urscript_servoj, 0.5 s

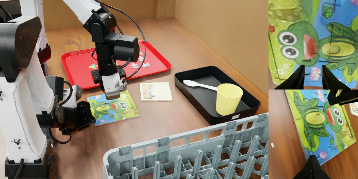R joints 74 88 11 32 31 -21, 155 0 18, 64 45 -62, 76 -31 57, 0. L joints -34 97 55 -45 -1 53, 231 83 37, 4 -3 -100, -100 -3 -4, 23. Camera 101 -631 570, 23 78 -58, 96 -28 0
servoj([1.2916, 1.5379, 0.1979, 0.5611, 0.5415, -0.3636]) # right
rq_move(255) # right
servoj([-0.6019, 1.6849, 0.9555, -0.7872, -0.0159, 0.9167]) # left
rq_move(191) # left

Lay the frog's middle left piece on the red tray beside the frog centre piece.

servoj([1.2877, 1.5461, 0.1873, 0.5597, 0.5215, -0.3719]) # right
servoj([-0.6142, 1.7270, 0.9817, -0.7751, -0.0081, 0.8866]) # left
rq_move(190) # left
